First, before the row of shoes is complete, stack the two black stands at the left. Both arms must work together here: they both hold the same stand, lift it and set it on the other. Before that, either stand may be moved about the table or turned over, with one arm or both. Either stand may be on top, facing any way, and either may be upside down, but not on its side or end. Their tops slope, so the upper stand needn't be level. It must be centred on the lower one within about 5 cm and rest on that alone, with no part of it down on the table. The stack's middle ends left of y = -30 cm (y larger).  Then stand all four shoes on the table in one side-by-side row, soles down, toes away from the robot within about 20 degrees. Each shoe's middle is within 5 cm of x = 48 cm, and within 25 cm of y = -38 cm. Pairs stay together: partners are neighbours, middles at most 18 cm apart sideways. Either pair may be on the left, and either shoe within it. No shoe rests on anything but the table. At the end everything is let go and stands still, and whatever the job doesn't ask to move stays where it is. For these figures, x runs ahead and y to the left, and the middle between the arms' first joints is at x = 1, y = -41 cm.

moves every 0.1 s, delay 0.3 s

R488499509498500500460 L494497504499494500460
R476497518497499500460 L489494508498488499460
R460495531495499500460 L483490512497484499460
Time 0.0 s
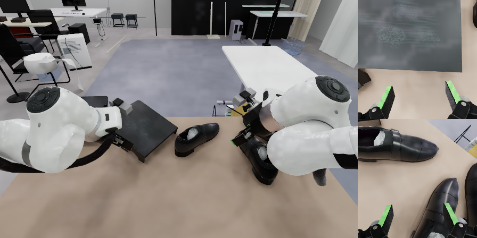C539 R555620373480584550577482561087e605515249 L445628372519586547587508451088e401516249

R455494536494499500460 L482489513496482499460
R451495539493499500460 L480489514495481500460
R452496539494499500460 L481489514496480500460
R451500539494499500460 L482489515496480499460
R451502539494499500461 L481490514496480499464
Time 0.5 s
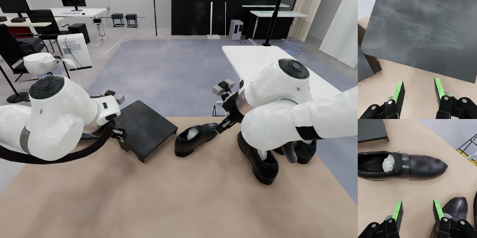C539 R536618387479588542576488564048e598517265 L437624378507589546598503479046e404516248

R452506539493499500470 L481489515496481499474
R452509539493499500479 L481489515496481499483
R453513537494499500488 L482490514496481499493
R455515536495499500500 L482490514495481499500
R467512527496500500500 L485491512496484500500
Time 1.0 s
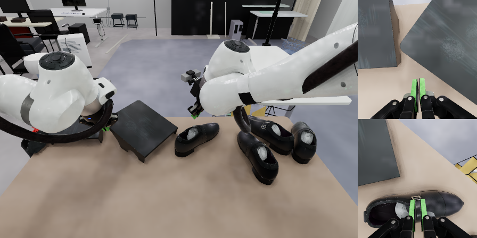C539 R510621406477592531574496567003e586527289 L427619385494592539599499516000e406516252

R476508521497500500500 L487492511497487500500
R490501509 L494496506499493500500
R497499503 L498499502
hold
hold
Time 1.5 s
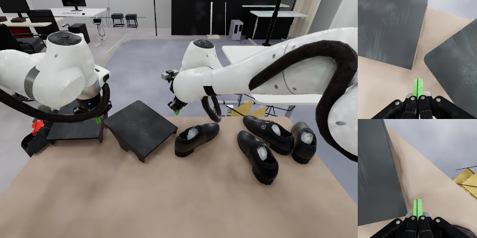C539 R495627418477594525574500568000e577541305 L419615390486594531591500541000e406517258

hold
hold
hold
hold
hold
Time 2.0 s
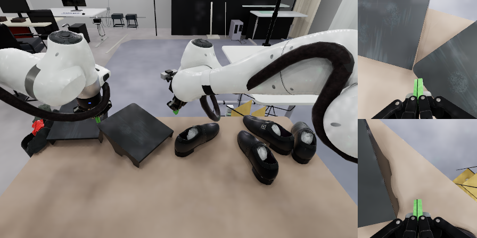C539 R495627418477594525574500568000e576542305 L420615390486594531591500541000e406517259

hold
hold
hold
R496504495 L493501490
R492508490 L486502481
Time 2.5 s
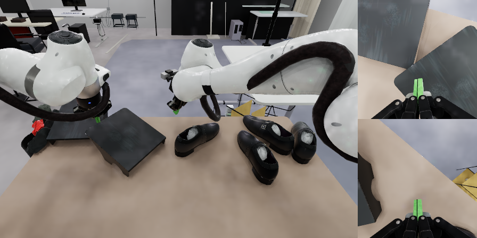C539 R495626418477594525574500567000e576542305 L420615390486594531591500541000e406517257

R486513483 L478503469
R484515480 L476504465
R483518478500500499500 L480509470
R483519478 L486513478
R485518482 L494522490
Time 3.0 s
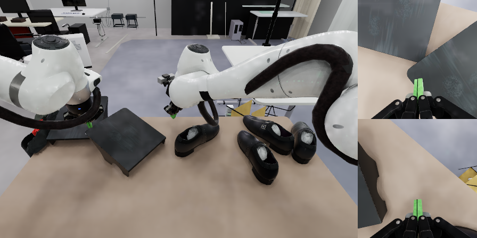C539 R490631412477594525574500568000e575541304 L411616379485594531591501541000e407516250

R487517485 L497527496
R492514490 L501526502
R493511492 L502523504
R497505497 L502511503
R498501501 L500503501
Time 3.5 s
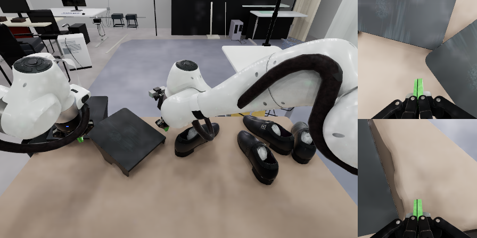C539 R483640402478594525574500568000e572541302 L407627373486594531591500541000e407516245

R499500502 L499498501
hold
hold
hold
hold
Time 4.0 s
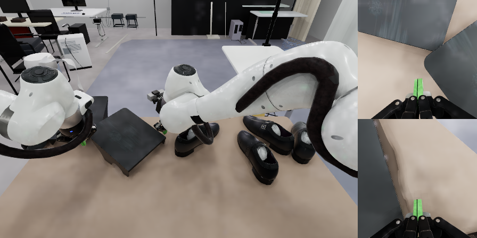C539 R482641401478594525574500568000e571541301 L407630374486594532591500541000e406516249

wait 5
R498500494500502500500 L504500509
R495500487500503500500 L507500517500501500500
R500500479500508500500 L506501529500504500500
R508499477501513500500 L501501534500507500500
R511499475501513500500 L502500537500509500500
R508500473501513500500 L504500535500509500500
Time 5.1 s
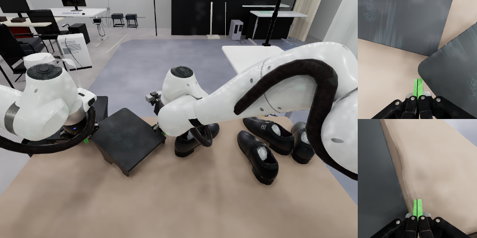C539 R481642397479594526578500562000e570540298 L409630380487594531592500538000e405517255

R505500473500514500500 L510500534500508500500
R503500473501514500500 L512500533500508500500
R501499473501513500500 L515500532500509500500
R501499474501513500500 L516499531500509500500
R498499475500514500500 L519499529500508499500
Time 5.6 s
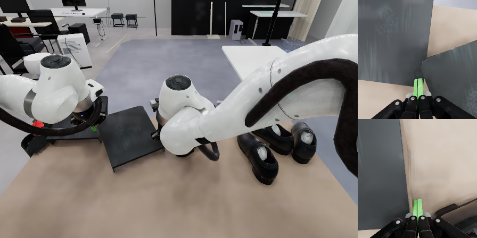C539 R484642384487594531592500540000e570533289 L412630398492594533597500523000e403519271

R497500475500514499500 L523499528500508499500
R494500476500513499500 L524500525500509500500
R493499477500513500500 L524500523500508500500
R496493485500508500500 L515495515500505500500
R500487492501504499500 L507491508500503500500
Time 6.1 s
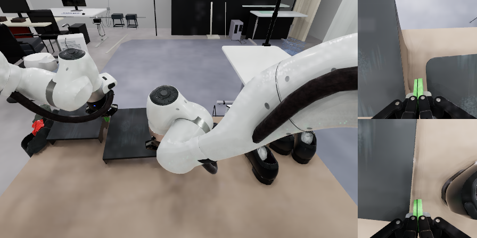C539 R482642370495594533599500516000e569530282 L422630413498594534600500506000e402523283

R505474498 L498479502
R508465498 L495472500
R508463497 L494471499
R507470497 L496477499
R503488498 L499490500
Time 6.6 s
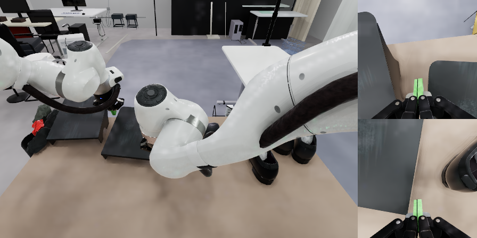C539 R481632367498594535600499507000e570528278 L425623418500594535600500501000e403525286

R501498499 L499497500
R500502499
hold
hold
hold
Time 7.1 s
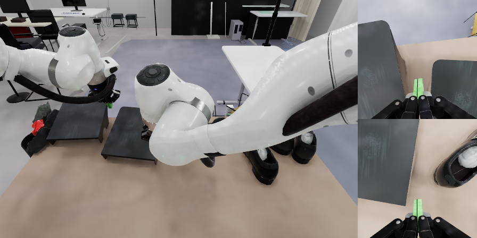C539 R483624366499594535600499507000e574525275 L423618418500594534600500501000e403523283

hold
hold
R505496508498497507540 L493498502500500500540
R510492516497495514540 L485496505500500500540
R519488525497493519540 L476494509500499500540
R518488523497492520540 L474494510500499500540
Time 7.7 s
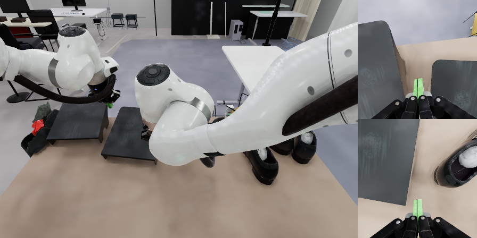C539 R482624366495594533600502509003e576524275 L423617418500594534600500501003e402524283

R514488522496491521540 L472494513501499500540
R514489522496491520536 L469494513501499500540
R508492513497494513528 L481496508500500500540
R508490515497494515519 L482496508500500499539
R510487519497493518511 L477494511500500499530
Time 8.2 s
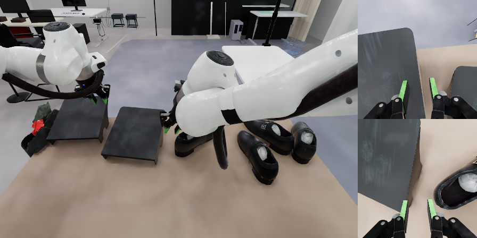C539 R492618380459588525591537520045e585522276 L408614424499593536600500503049e400524285

R517484529496491523500 L465493514501499500521
R516485528496490523500 L467494514500499500512
R511486526497491522500 L475494512
R513486526497492521500 L475494511
R512487522497492518500 L478495509500500500500
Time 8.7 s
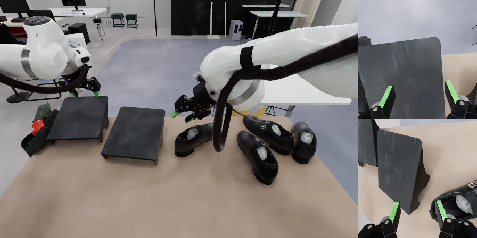C539 R500611391430570513570566527064e589523282 L394611429499593537600499504088e396526288

R510488519497493516500 L483497508
R503495510499496508500 L492498504
R499499503 L498500502
R496499498
R498499498
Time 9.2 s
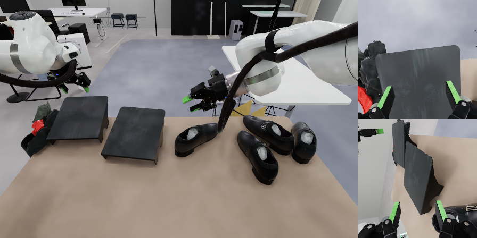C539 R506606402411546501545584530064e591527293 L384609433499593537600499504088e394528291

hold
hold
hold
hold
hold
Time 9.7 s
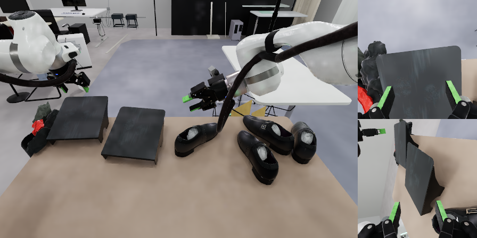C539 R505606402412547501545584531064e591528294 L385609433499593537600499504088e393530294

hold
L499503515501499500500
L498507530
L497512549
L496514556
L496516548500499501500
L497520536
L498527518
L498532509
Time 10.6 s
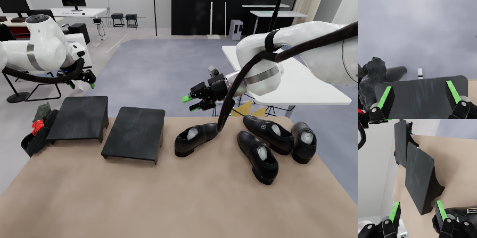C539 R505605402412547501545584531064e591528294 L383616455499593538600499505088e392542308

L498529498
L500521494
L500508482
L500501475
L499498462500499500500
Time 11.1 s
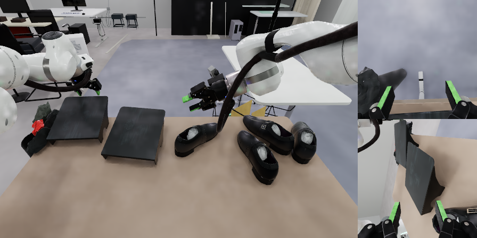C539 R505605402412547501545584531064e591528294 L383631459499593537600499505088e391550314

L500500454500498500500
L498502449500497500500
L495501450
L492501452500497500500
L491501452501496500500
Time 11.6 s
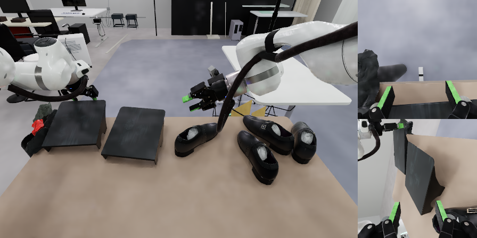C539 R505605402412547501545584531064e591528294 L383631441497593537600500508088e392537303

L492501451501496500500
L492501450500497500500
L492500451500497500500
L492500452500497500500
L494501460
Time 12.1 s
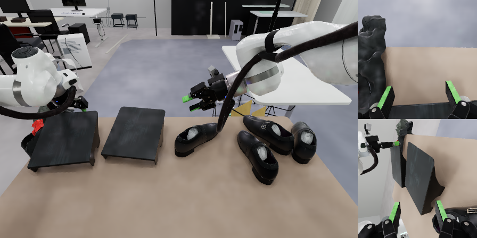C539 R505605402412547501545584531064e591528294 L378631417494593537599500514088e395525285

L496501467500498500500
L498501484
L500501493
L500502499
hold
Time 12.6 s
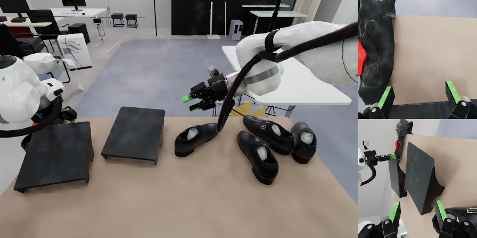C539 R505605402412547501545584531064e591528294 L375630399493593537598500519088e397519272

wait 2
R498502501 L499488504500500500477
R496505503500499500500 L498475510500500500477
R493508505 L500461516500502497480
R492509506500498500500 L504459518500503495490
R491508506500497500500 L515471517500507488500
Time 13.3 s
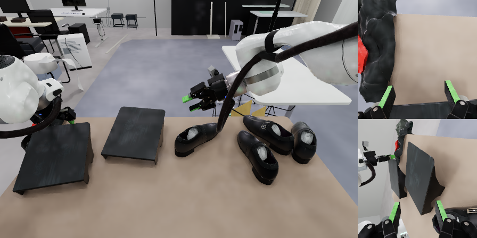C539 R505606402412547501545584531064e591529295 L375626401493592538598500519075e397519271

R491508507 L524481515500510483500
R490511508499497500500 L529493514501513479500
R488512507499497500500 L529497512502513479500
R487512509500497500500 L531499510501513478500
R487512509500497499500 L530498510501513478500
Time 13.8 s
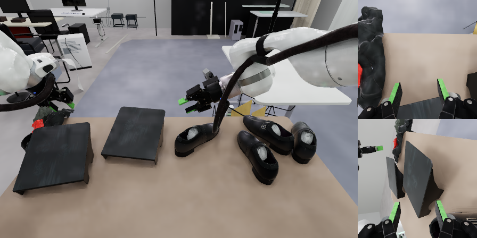C539 R500611404412547497544584532064e588533300 L383613409519591537597478505065e396520273

R487512508500497499500 L530498511501513478500
R487512509500497500500 L530499511502512478500
R489511509500497500500 L530499510502512479500
R490511508500497500500 L530497510502513479500
R490509507499497500500 L530499510501513479500
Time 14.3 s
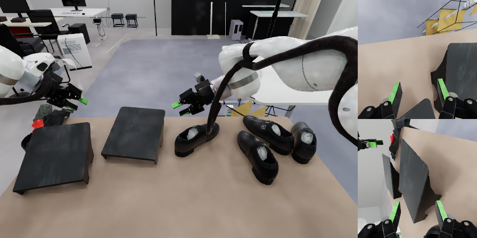C539 R494617407413548492543583534064e585540307 L400614413560575528580442484065e391525285

R490509506 L531502510501512478500
R492508506500498500500 L532512508502510481500
R493507506 L534520506502509485500
R494505505500498500500 L526522503501505492500
R494505504 L517519501500501497500
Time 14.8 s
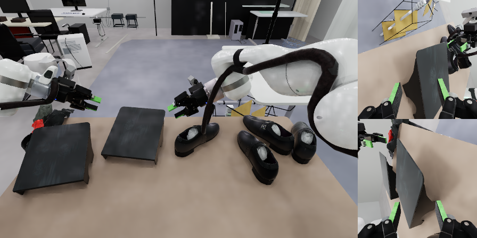C539 R489623410414549487542584535064e582546312 L416617417588546513547418468065e385535299

R497503503 L505507500
R499501502 L502500499
R500499502 L500496501
L500497500
L500498500
